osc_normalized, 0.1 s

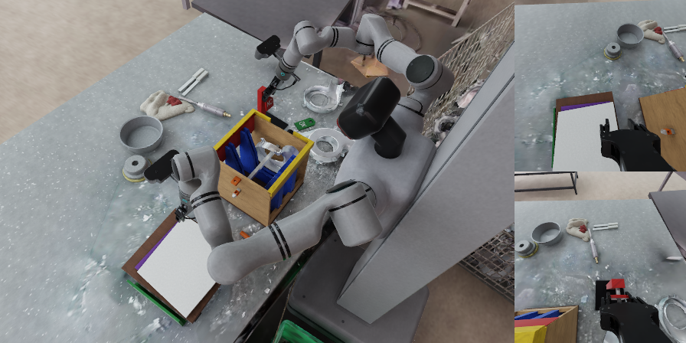R 463 -216 183, 37 -2 -93, -9 -100 -1, 42. L 386 322 205, 26 -4 -97, -14 -99 0, 51. Camera -27 595 1090, 31 -46 -83, -83 -56 0

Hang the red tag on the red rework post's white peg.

[0.002, 0.008, 0.007, -0.001, -0.001, 0.014, -0.71, 0.000, 0.000, 0.000, 0.000, 0.000, 0.000, -0.60]
